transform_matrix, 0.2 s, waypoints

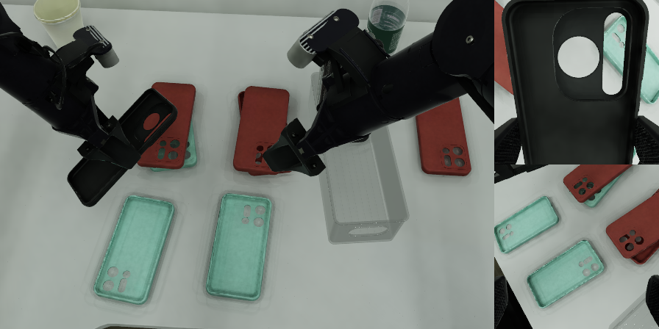R 335 -63 222, 13 55 -82, 80 -55 -25, 99. L 359 165 140, -1 -49 -87, -70 -61 36, 78. Camera 20 -28 691, 50 4 -86, 8 -100 0
right matrix: 0.588 0.799 0.128 0.335 0.626 -0.549 0.554 -0.063 0.513 -0.245 -0.823 0.222; gripper: 0.099
left matrix: 0.712 -0.702 -0.015 0.359 -0.616 -0.615 -0.493 0.165 0.337 0.361 -0.870 0.140; gripper: 0.078

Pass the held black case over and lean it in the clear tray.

right matrix: 0.369 0.928 0.050 0.294 0.636 -0.292 0.714 -0.038 0.678 -0.231 -0.698 0.254; gripper: 0.100
left matrix: 0.463 -0.886 0.008 0.318 -0.675 -0.358 -0.645 0.121 0.575 0.294 -0.764 0.178; gripper: 0.068
